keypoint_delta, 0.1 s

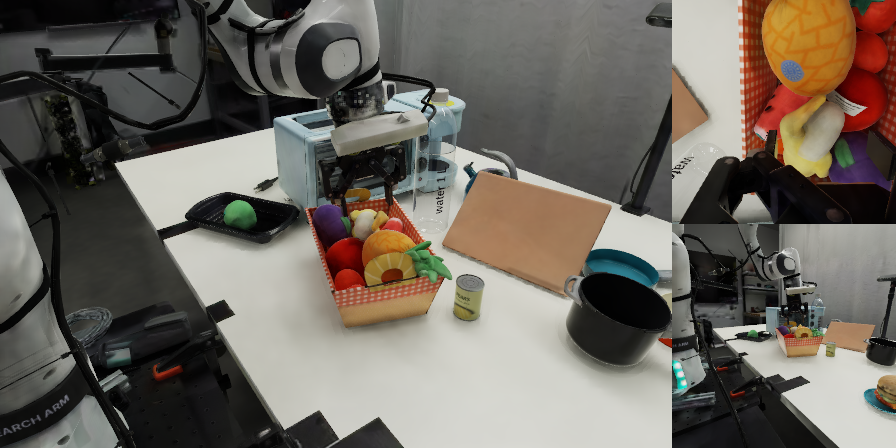R 40 360 683, 10 99 3, -96 10 -25, 78. Camera 497, -2 50 87, 100 4 0

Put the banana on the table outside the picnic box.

R507528503496500499505499501
